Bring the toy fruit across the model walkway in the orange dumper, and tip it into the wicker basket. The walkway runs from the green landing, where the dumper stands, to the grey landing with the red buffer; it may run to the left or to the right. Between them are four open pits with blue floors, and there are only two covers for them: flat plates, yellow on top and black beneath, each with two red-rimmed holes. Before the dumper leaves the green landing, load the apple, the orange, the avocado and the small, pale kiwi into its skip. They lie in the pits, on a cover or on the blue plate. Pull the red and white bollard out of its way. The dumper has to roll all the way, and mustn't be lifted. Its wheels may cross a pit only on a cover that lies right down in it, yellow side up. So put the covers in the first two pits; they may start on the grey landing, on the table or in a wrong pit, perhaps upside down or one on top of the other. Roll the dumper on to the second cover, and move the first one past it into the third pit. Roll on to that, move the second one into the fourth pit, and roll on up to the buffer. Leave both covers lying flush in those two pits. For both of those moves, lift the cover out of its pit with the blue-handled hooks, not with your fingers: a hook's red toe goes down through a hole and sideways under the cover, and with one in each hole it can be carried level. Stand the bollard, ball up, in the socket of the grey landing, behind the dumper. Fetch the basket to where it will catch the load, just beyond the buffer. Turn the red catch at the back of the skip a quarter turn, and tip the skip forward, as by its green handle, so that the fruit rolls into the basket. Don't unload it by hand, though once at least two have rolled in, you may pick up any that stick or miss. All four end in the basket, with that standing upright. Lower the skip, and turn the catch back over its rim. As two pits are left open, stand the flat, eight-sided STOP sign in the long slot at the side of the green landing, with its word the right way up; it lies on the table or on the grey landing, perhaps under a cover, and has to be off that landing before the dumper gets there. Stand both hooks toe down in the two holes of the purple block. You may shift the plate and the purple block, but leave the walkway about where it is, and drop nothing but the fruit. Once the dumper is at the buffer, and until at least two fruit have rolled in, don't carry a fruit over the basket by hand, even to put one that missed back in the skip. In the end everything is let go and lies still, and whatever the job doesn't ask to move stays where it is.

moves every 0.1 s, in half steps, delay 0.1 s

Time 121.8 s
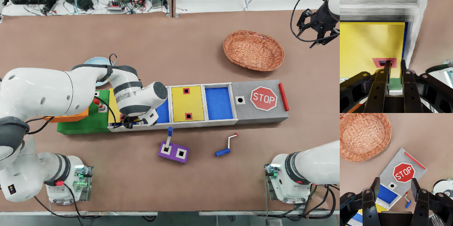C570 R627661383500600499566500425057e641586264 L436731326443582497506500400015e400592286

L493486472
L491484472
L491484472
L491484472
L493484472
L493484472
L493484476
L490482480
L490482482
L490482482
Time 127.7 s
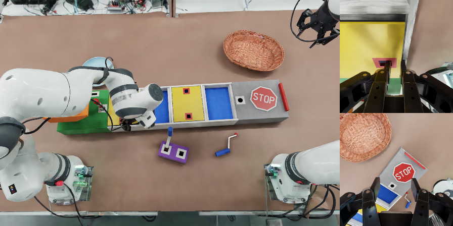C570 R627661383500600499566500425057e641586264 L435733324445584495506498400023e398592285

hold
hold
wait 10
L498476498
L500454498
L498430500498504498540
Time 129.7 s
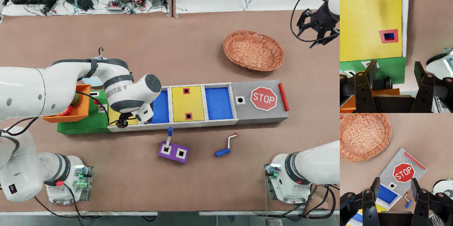C570 R627661383500600499566500425057e641586264 L433715326449586496494492400066e384588279

L442362511481544466500
L434378513481546466500
L424408516485546468500
L418434520487544470500
L430460514491536476500
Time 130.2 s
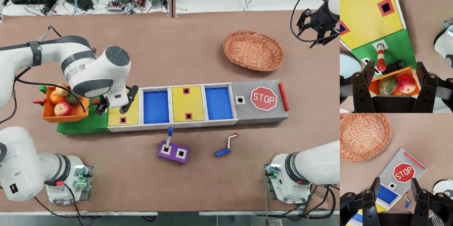C570 R627661383500600499566500425057e641586264 L422693332464593497467484407066e359586269

L428478516493534478500
L426488520493536478500
L425494524493536478500
L423496528495536476500e413536444
L423498530497536474500e413542440
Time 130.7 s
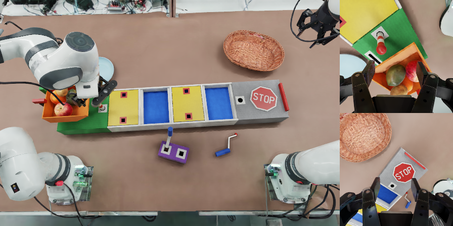C570 R627661383500600499566500425057e641586264 L407690338472596496448482417066e344590262

L423498530499536474500
L423498530499536472500
L425498530501536472500
L429498530501536472500
L431496528503536472500
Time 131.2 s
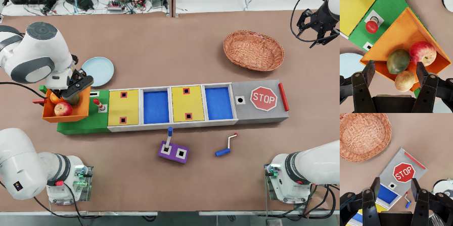C570 R627661383500600499566500425057e641586264 L390690345482598497431485429066e333595255

L439496527503536474500
L449496525505532476500
L460496521504528478500
L480496514506520484500
L486494512506518486500
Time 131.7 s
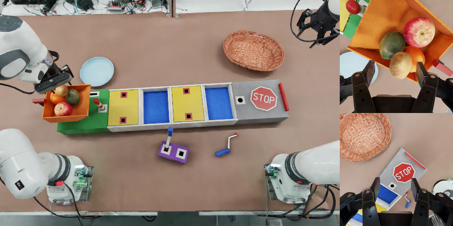C570 R627661383500600499566500425057e641586264 L377690350492600497419492442066e325601250

L490494512506516488500
L490494512506516488500
L490492512506514488500
L490490512506512488500
L492488514506512488500
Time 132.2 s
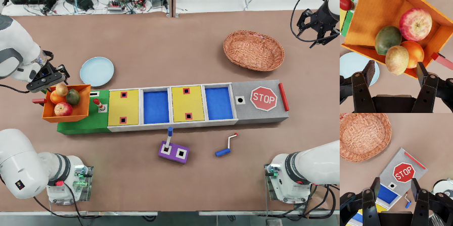C570 R627661383500600499566500425057e641586264 L374691352495600497415494447066e323603249

L492488514506512488500
L494488514506512488500
L498488512506510490500
L502486508506506490500
L506486506506506492500
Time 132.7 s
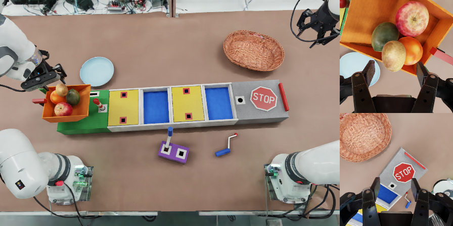C570 R627661383500600499566500425057e641586264 L371691353497600497414496450066e322604249

L508486506506506492500
L508488506506506492500
L508488506506504492500
L508488506506504492500
L508488506506504492500
L508486506506504492500
L508486506506504492500
L508488504506504494500
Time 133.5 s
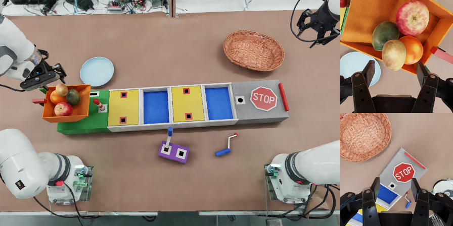C570 R627661383500600499566500425057e641586264 L371691353498600498413497450066e321604248

L508490502504504494500
L506492502504504496500
L506494502504504496500
L506494502504504496500
L506494502504504496500
L506494502504504496500
L506494502504504496500
L506494500504504496500
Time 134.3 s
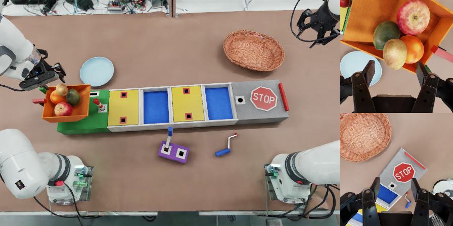C570 R627661383500600499566500425057e641586264 L371690354499600499413498451066e321605248

L504496500
L504498498
L504500498
L504502496
L502504496
